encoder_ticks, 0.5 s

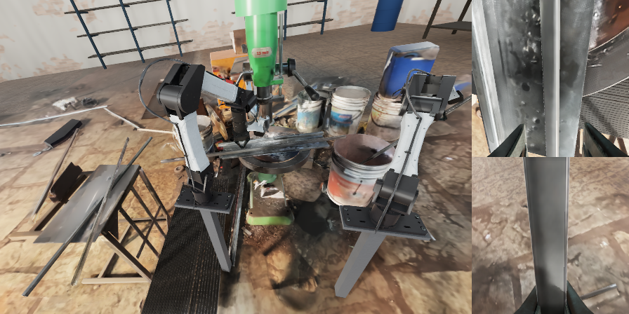R joints -22 149 128 -31 49 57, 515 -629 86, 8 -85 -52, -98 2 -19, 13. L joints -21 90 57 -46 -8 53, 292 197 70, 22 7 -97, -93 -29 -23, 40. Camera -418 -6 569, 75 25 -62, 23 -97 -12
1798,3743,3503,1690,2609,2701,13,1812,3074,2694,1526,1956,2647,40

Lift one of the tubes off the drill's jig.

1807,3777,3516,1695,2667,2725,0,1815,3081,2689,1530,1949,2650,39
